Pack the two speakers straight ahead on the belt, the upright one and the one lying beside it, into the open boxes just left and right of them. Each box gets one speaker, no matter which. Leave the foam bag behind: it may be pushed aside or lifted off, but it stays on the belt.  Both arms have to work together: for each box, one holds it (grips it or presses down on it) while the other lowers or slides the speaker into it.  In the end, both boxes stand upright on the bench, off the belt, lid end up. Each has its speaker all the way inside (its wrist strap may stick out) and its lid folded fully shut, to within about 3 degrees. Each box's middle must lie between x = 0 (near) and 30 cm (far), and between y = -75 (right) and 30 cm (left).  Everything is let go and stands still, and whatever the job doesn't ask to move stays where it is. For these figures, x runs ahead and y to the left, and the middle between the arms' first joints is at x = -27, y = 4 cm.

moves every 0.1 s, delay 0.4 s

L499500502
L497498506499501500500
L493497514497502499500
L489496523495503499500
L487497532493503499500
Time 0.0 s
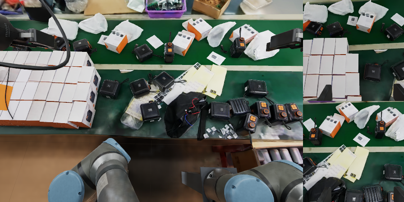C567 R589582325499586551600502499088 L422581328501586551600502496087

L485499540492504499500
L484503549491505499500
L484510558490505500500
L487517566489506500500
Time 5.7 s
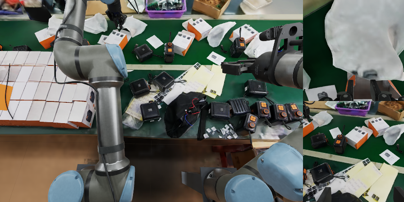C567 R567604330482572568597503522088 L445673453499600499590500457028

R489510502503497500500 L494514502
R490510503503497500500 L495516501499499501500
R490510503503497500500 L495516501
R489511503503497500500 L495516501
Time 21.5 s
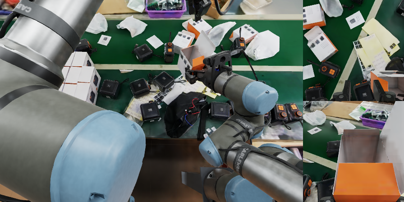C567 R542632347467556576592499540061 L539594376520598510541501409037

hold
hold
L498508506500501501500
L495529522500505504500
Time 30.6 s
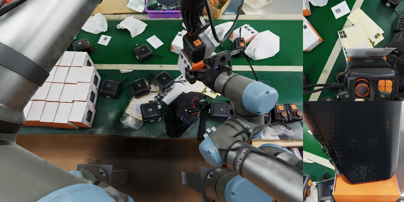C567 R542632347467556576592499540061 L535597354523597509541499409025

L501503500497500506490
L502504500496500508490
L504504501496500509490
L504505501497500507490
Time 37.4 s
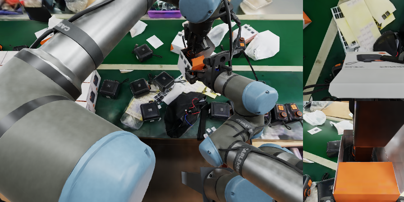C567 R542632347467556576592499540061 L539622356498600498541499409025

L500500500499500500505
L500500500499500500505
hold
hold
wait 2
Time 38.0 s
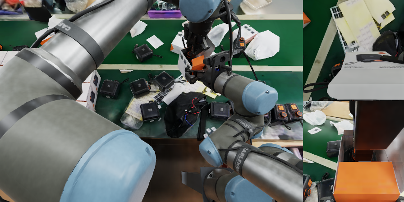C567 R542632347467556576592499540061 L539622355499600497541498409030

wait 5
L500494500
L499488500
L500484500
L501484500
L503484501501501499500
L505485501
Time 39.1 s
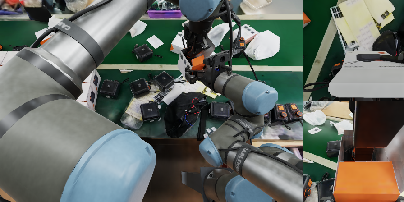C567 R542632347467556576592499540061 L539620355498600497541498409030

L506485500
L508484500
L507486500
L508486501501500499500
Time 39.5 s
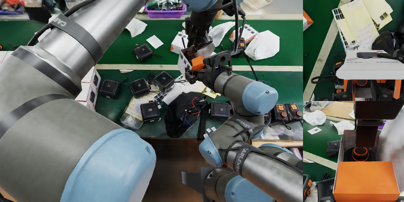C567 R542632347467556576592499540061 L539615356499600497541498409030

L507486500
L508486500
L507485500500501499500
L507486501
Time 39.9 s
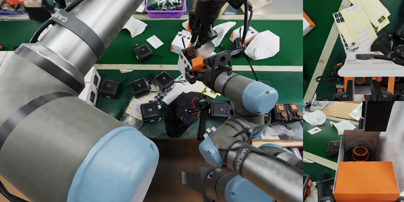C567 R542632347467556576592499540061 L542609356499600498541498409030

L507486501
L508486501
L511488501500501499500
L513491502
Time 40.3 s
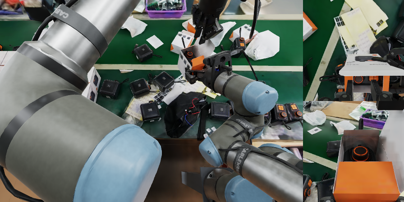C567 R542632347467556576592499540061 L544603357500600499540499408030

L515496503
L516498503
L516500503
L516500503
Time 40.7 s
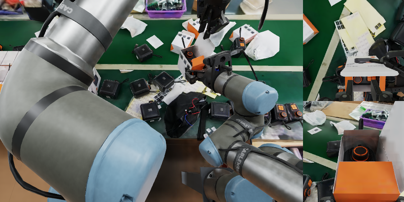C567 R542632347467556576592499540061 L547599358501600499539498408030

L514504502
L513508500
L508513498
L505515497
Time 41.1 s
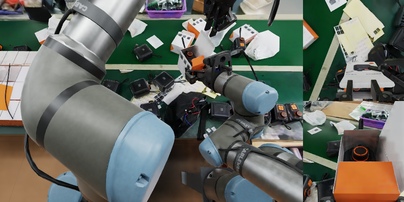C567 R542632347467556576592499540061 L552598359501600499539498408030

L499515496
L497511494
L492507493
L488504494
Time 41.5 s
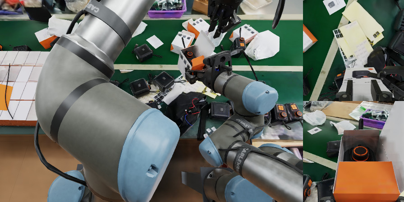C567 R542632347467556576592499540061 L556603360501600498539498408030

L486502494
L486502494
L486502493
L486502493
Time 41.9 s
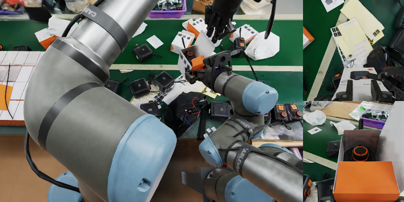C567 R542632347467556576592499540061 L553606358501600498539498408030

L486504493
L487505494
L487506494
L488507494
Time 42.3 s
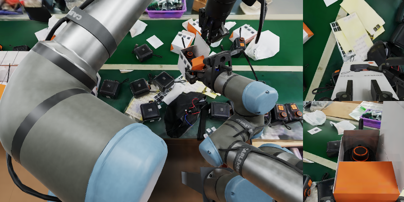C567 R542632347467556576592499540061 L548608355501600498539498408030

L489509495
L491510496
L492511496
L493512496
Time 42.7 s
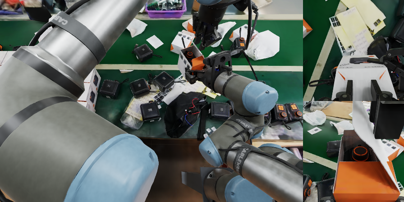C567 R542632347467556576592499540061 L543611353501600498539498408030

L494513497
L496513498
L497508498
L499505499
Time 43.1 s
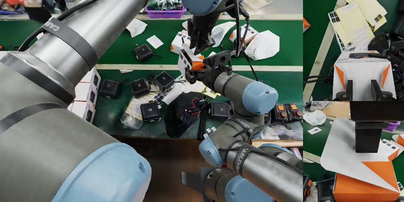C567 R542632347467556576592499540061 L540615352501600498539498408030

L500503499
L500504500
L500504499
L500502499
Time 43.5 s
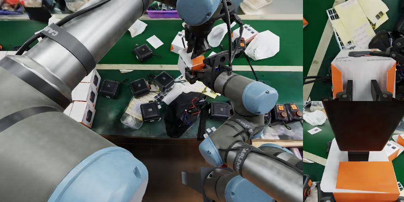C567 R542632347467556576592499540061 L539619351501600498539498408030

hold
L500498499
L500495499
L499490498
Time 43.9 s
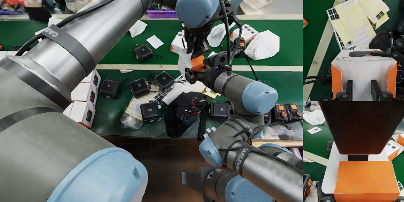C567 R542632347467556576592499540061 L539620351501600499539498408030

L498486499
L498484499
L498483499
L498483499
L498482499
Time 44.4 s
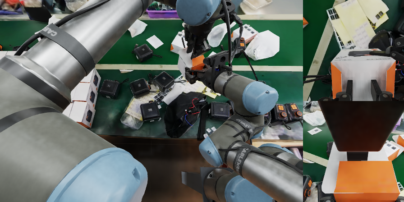C567 R542632347467556576592499540061 L538618351501600498539498408030

L499488499
L500494499
hold
hold
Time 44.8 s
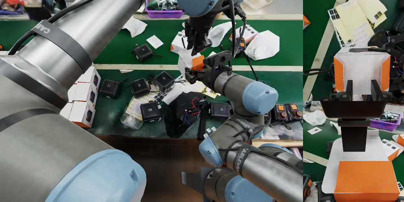C567 R542632347467556576592499540061 L538612351501600498539498408030

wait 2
L496499501501500499500
L486500504500498497500
L470502510499495494500
L455504514499492491500
L441506516500491488500
